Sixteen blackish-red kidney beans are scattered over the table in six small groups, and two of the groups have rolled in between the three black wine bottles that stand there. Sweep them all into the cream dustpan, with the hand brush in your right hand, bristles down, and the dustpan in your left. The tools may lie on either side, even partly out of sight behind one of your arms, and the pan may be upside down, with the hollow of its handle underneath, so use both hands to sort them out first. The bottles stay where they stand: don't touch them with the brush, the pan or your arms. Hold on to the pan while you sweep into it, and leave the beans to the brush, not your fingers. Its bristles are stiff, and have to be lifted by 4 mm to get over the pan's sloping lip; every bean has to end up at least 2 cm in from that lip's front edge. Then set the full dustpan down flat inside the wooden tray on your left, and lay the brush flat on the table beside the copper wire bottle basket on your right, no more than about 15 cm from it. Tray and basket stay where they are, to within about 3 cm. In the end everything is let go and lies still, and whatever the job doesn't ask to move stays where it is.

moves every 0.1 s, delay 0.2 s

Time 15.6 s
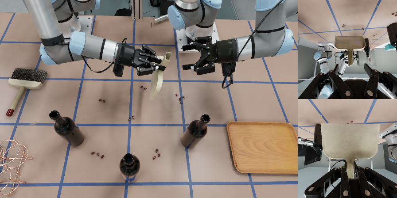C561 R521641368596526491509500600026 L533629367406534508491500400087

hold
L494502500500500499461
L489503501500500499461
L483505501499500499461
L480507502
L478507502499500499474
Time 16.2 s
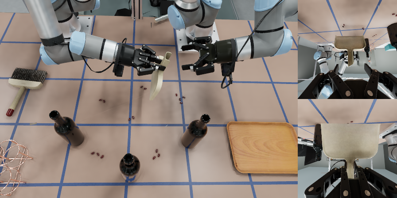C561 R521641368596526491509500600026 L532629367406534508491500400074

L477508502499500499488
L479507502
L481506502
L483506502
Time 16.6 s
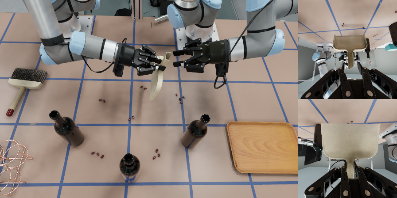C561 R521641368596526491509500600026 L527631367407535508491499400048

L484505502
L488504501500500499460
L492503501500500499460
L495502500500500500460
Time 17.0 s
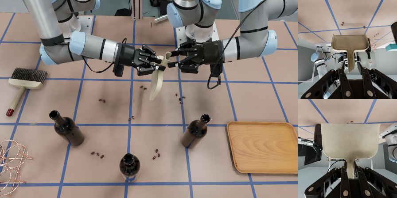C561 R521641368596526491509500600026 L523632368407535508492499400048

L498501500
L499500500500500500465
L499500500500500500472
L499500500500500500473
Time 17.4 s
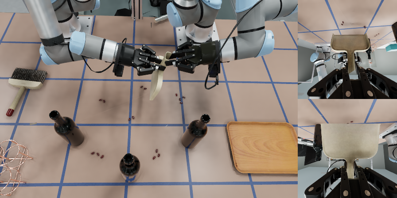C561 R521641368596526491509500600026 L522633368407536508492499400027

L499500500500500500473
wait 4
R500500500500500500534
R500500500500500500534
R500500500500500500534
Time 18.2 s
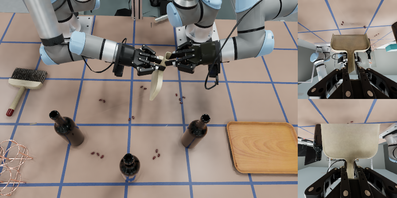C561 R521641368596526491509500600026 L522633368407536507492499400027

R500500500500500500534
R501500500500500500528
R501500500500500500514
hold
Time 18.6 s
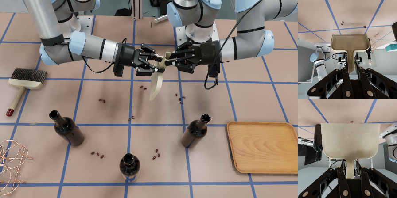C561 R521641368596526491509500600060 L521633368407536508492499400027

hold
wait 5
R494498501500500500527
R488497502500500500527
R482495503500500500527
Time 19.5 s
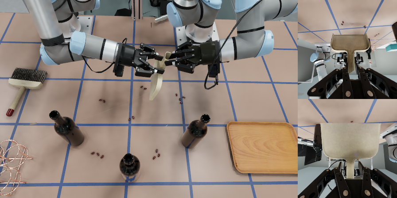C561 R522641368596526491509500600060 L521633368407536508492499400027

R478494503500500500528
R481494503500500500515
R481494503
R480494503
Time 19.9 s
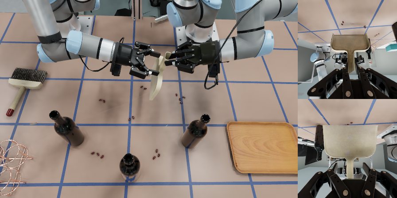C561 R517640369596526491509500600087 L521633368407536508492499400027

R479493503
R477493503
R481494503
R481497502506504503500
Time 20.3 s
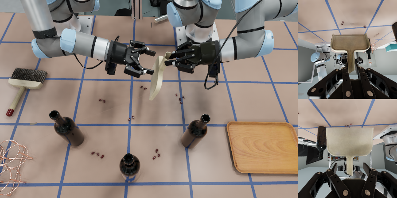C561 R513639369596526491509500600087 L521633368407536508492499400027

R481501501511509506500
R485502501511509506500
R484504500514511508500
R485505500515512509500
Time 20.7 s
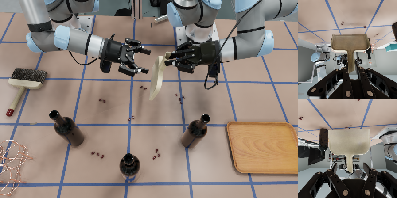C561 R508638369595529489513495599087 L521633368407536508492499400027

R485505500514512509500
R486505500514512509500
R486505501514511509500
R487504501513511508500
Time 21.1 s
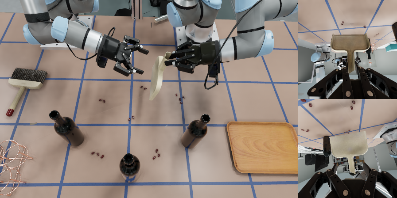C561 R505640369591538483523486596087 L521633368407536508492499400027

R488504501512510507500
R489504501511509507500
R490503501510508506500
R491503501509507506500
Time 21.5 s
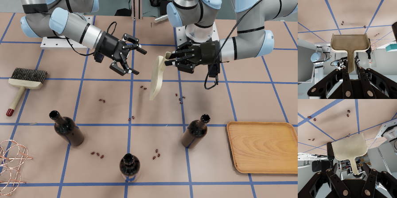C561 R502641369586547480534477591087 L521633368407536508492499400027

R492503501509507505500
R493502501508506505500
R493501501507506504500
R494501501506505504500
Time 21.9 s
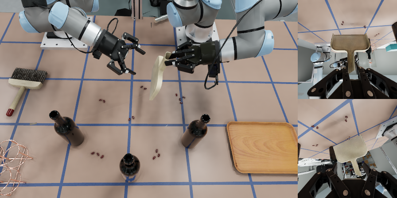C561 R500642369583552479540473588087 L521633368407536508492499400027

R495501500505504503500
R495501500504504503500
R496500500504504503500
R496500500504504503500
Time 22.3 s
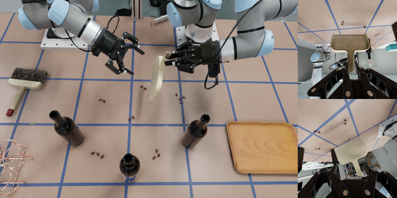C561 R499642369580556478544470585087 L521633368407536508492499400027

R496500500504504503500
R496500500504504503500
R496500500504503502500
R496501501504503502500
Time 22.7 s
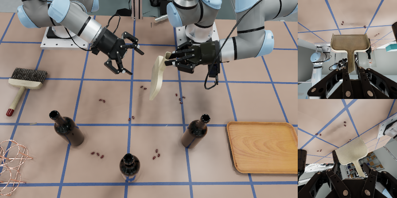C561 R498643369578559477548469582087 L521633368407536508492499400027

R496501501505503502500
R495501501505504503500
R496500500504504503500
R497500500503503502500
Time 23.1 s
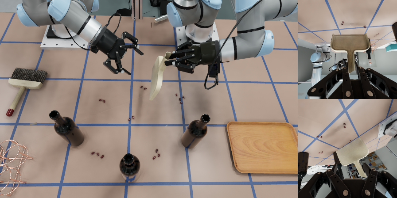C561 R497643369576561478550467580087 L521633368407536508492499400027

R498499500
hold
hold
hold
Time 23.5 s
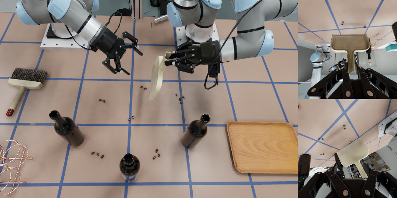C561 R496643369574563477553466578087 L521633368407536508492499400027

hold
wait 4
R497498500 L503498500493505500490
R495495500 L505495501487510501490
R493493500 L507492501481515502490
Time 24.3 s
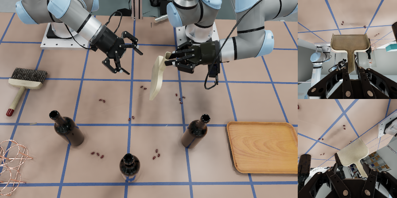C561 R496643369574563477553465577087 L521633368407536508491499400027

R492491500 L508491501477518502490
R491490500 L509490501475520502490
R491489500 L509490501473521502490
R490489500 L510489500473521502490
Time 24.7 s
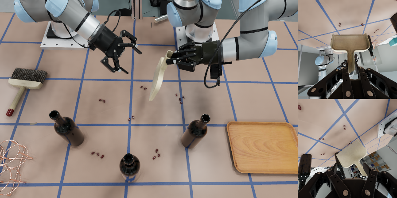C561 R494641369574563477553465577087 L523631368408537513479483404027

R490489500 L510489500473522502490
R490489500 L510489500473522502490
R490489500 L510489501473522502490
R491489500 L509490501473522502490
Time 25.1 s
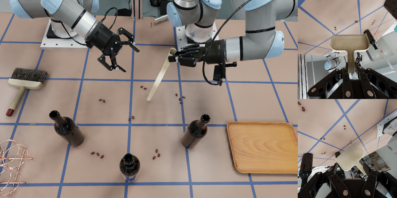C561 R492638369574563477553465577087 L525628368411540521463462415027

R491489500 L509490501473521503490
R491489500 L509490500473521503490
R490489500 L510490500473521503490
R490489500 L510489500473521502490
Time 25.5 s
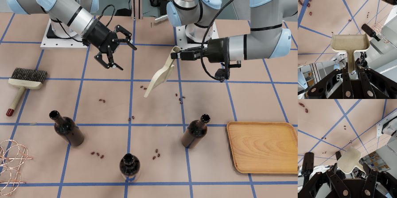C561 R490636369574563477553465577087 L528626369415545527450444434027

R490489499 L510489500473522502490
R490489499 L510489500473522502490
R490489499 L510489500473522502490
R490489500 L510489500473522502490
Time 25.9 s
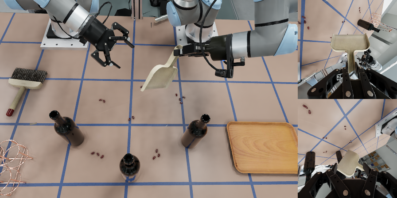C561 R488633369574563477553465577087 L530623369419551530441431458027

R491489500 L510489500473521502490
R491489500 L510489500473521502490
R491489500 L510489500473521502490
R490489500 L510489500472522502490
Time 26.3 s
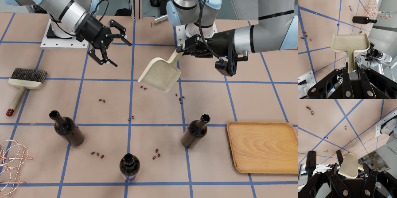C561 R485630369574563477553465577087 L533621369425558532436424489027

R490489500 L510489500472522502490
R490489500 L510489499472522502490
R490489500 L509489499473522502490
R490488500 L509489499473521502490
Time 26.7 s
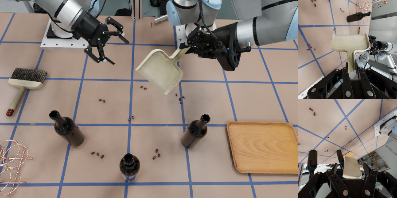C561 R483628369574563477553465577087 L535619369430564531437424514027

R491488500 L509489499473521502490
R491489500 L510489499473521502490
R491489500 L510489499472521502490
R490489500 L510489499472522502490
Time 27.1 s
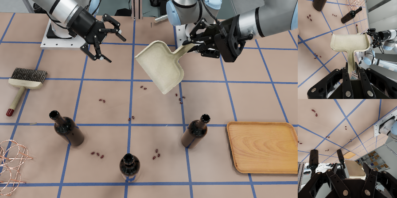C561 R481625369574563477553465577087 L537616369435570528443430542027

R490489500 L510489499472522502490
R490489500 L510489499473522502490
R490489499 L510489499473521502490
R493491499 L508492500480516502490
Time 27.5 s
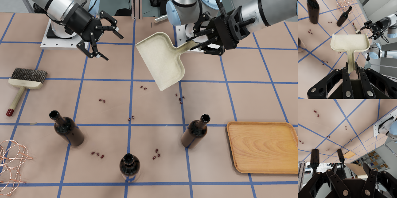C561 R479623369574563477553465577087 L540613369439576523453442566027

R495494499 L505495500486511501490
R497497500 L503497500492506501490
R498498500 L502499500496503500490
hold
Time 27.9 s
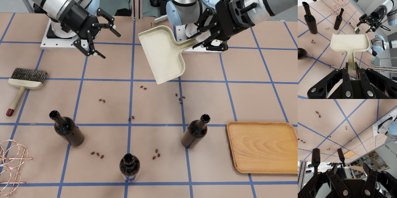C561 R477621368574563477553465577087 L541612369441578518463453580027

hold
hold
L503504498499501500490
L511513492498502500490
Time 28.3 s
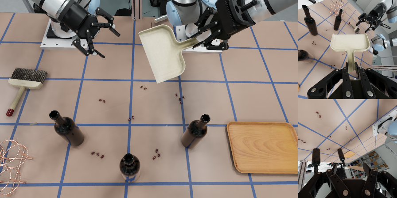C561 R477620368574563477553465577087 L542612369441579517464455582027

L525529484495504501490
L541547476492506502490
L559566471488508502490
L574583469485510502490
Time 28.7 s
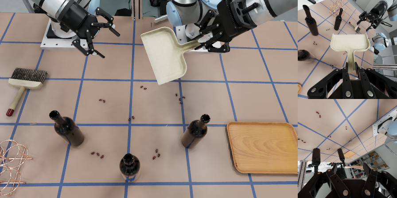C561 R477620368574563477553465577087 L545616367441579516466457584027

L586596473483512502490
L569578481486510502490
L574584488485511502490
L577589496484512501490
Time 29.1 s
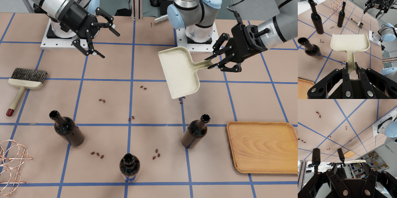C561 R477620368574563477553465577087 L565637360441580511475470592027

L584598503483514501490
L566578506486511501490
L565579513486512501490
L561577519486512501490
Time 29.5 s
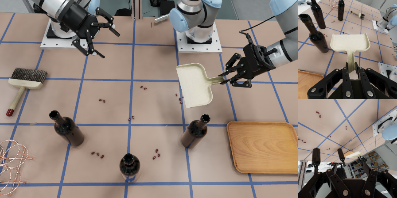C561 R477620368574563477553466577087 L582656360442581506484481597027

L559577524486512500490
L554573527487512500490
L544562526489510500490
L532546521491507500490
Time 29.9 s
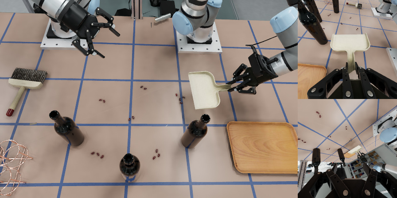C561 R477620368574563477553466577087 L598676366443582502495494600027

L520530515494505500490
L511517509497503500490
L505509505
L502505502
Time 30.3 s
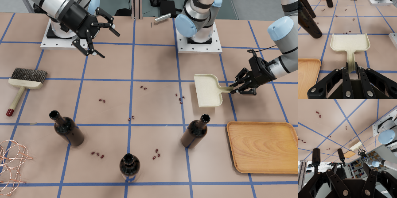C561 R477620368574563477553466577087 L603685370443582500499500600027

L500503501
hold
hold
hold
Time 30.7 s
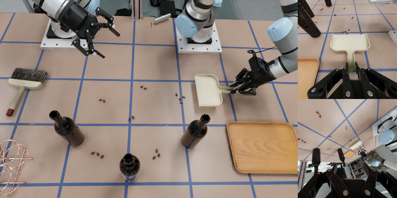C561 R477620368574563477553466577087 L604686371443582500500500600027

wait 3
R496505496502501501500
R483517486507505504500
R462535472516511509500
R434557458525517515500
R405579451535523520500
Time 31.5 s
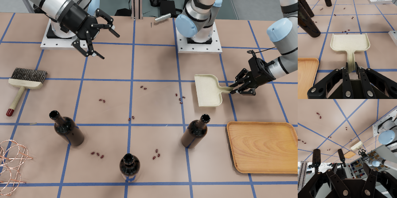C561 R475623367572565478555464575087 L604686371443582500500500600027

R418567461530519517500
R398579465537522520500
R378588475543524524500
R398572483536520519500
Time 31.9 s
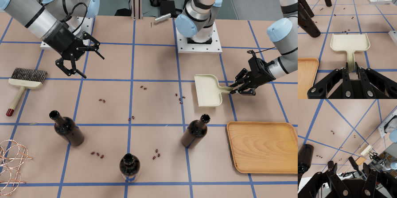C561 R456639355558580485573458554087 L604686371443582500500500600027

R378580493542522523500
R408558499531516517500
R388565510538517520500
R371569523544517523500
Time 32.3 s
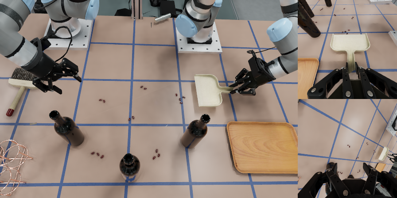C561 R429659350540592505588460526087 L604686371443582500500500600027

R393555522537514519500
R381556532541513520500
R378551540542512520500
R404539534533508515500
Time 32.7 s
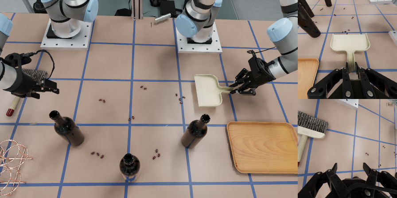C561 R402674353525592530596473503087 L604686371443582500500500600027

R402536538534507515500
R409531539532505514500
R416526537530504512500
R432520531524503510500
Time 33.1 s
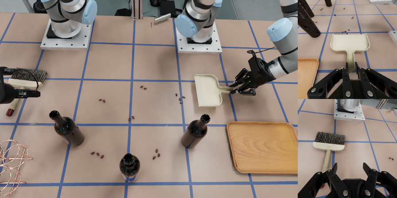C561 R377684361515583554599489490087 L604686371443582500500500600027

R454513521516501506500
R473508513509501504500
R486504506505500502500
R493502503
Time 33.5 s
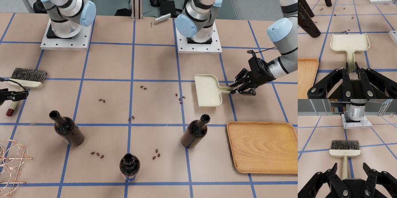C561 R361688367510572569599499487087 L604686371443582500500500600027

R496501501
R498500500
hold
hold
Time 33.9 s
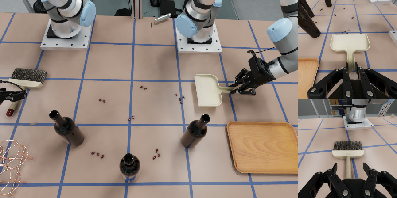C561 R360689368509571570599500487087 L604686371443582500500500600027

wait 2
L500506500
L500512500
L500515500
R500503500500500500468 L499519501
R499506500500500500468 L499521501
